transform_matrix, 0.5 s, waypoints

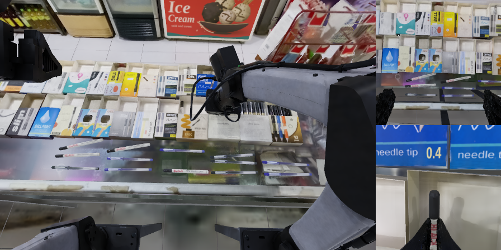R 383 -79 33, 29 12 -95, -2 -99 -13, 8. L 270 273 330, 48 0 -87, 0 -100 0, 94. Camera 57 7 558, 45 1 -89, 2 -100 0
right matrix: 0.956 -0.016 0.292 0.383 -0.051 -0.992 0.116 -0.079 0.288 -0.126 -0.949 0.033; gripper: 0.008
left matrix: 0.875 0.005 0.485 0.270 0.006 -1.000 -0.001 0.273 0.485 0.003 -0.875 0.330; gripper: 0.094

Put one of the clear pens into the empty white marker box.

right matrix: 0.961 -0.017 0.277 0.382 -0.049 -0.993 0.110 -0.080 0.273 -0.119 -0.955 0.027; gripper: 0.003
left matrix: 0.874 0.005 0.485 0.270 0.006 -1.000 -0.001 0.273 0.485 0.004 -0.874 0.330
